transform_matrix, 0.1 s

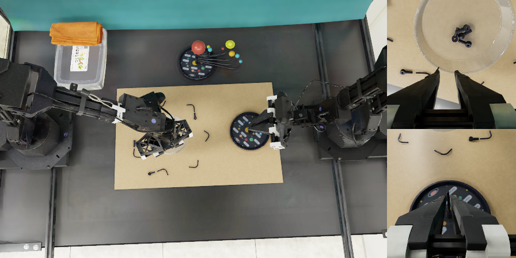R 6 -178 53, 2 86 -51, 100 -3 -1, 1. L -51 76 66, -1 -1 -100, 41 -91 1, 17. Camera -303 -6 1066, 29 0 -96, -3 -100 -1
right matrix: 0.025 1.000 0.018 0.006 0.507 -0.028 0.862 -0.178 0.862 -0.012 -0.507 0.053; gripper: 0.001
left matrix: 0.913 0.407 -0.007 -0.051 0.407 -0.913 -0.009 0.076 -0.010 0.006 -1.000 0.066; gripper: 0.017

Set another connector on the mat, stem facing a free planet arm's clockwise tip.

right matrix: 0.025 1.000 0.019 0.006 0.509 -0.029 0.861 -0.178 0.861 -0.012 -0.509 0.053; gripper: 0.000
left matrix: 0.645 0.764 -0.006 -0.031 0.764 -0.645 -0.003 0.065 -0.006 -0.003 -1.000 0.063; gripper: 0.018
